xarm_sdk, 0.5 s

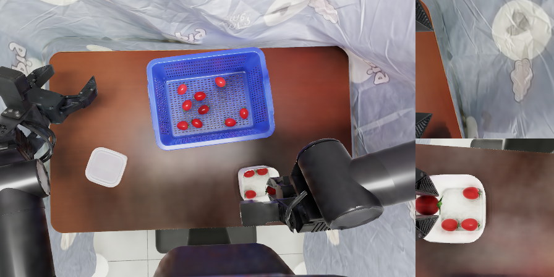R 36 -180 125, 0 0 -100, 100 8 0, 27. L 369 342 162, 77 -21 -60, -28 -96 -2, 103. Camera 169 23 788, 2 -3 -100, -2 -100 3
right.set_servo_cartesian([36.0, -180.0, 125.3, -179.9, 0.0, 94.5])
right.set_gripper_position(221)
left.set_servo_cartesian([369.2, 342.3, 162.1, -177.8, -53.1, -18.0])
left.set_gripper_position(850)

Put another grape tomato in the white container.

right.set_servo_cartesian([37.1, -180.5, 66.5, -180.0, -0.1, 94.5])
right.set_gripper_position(185)
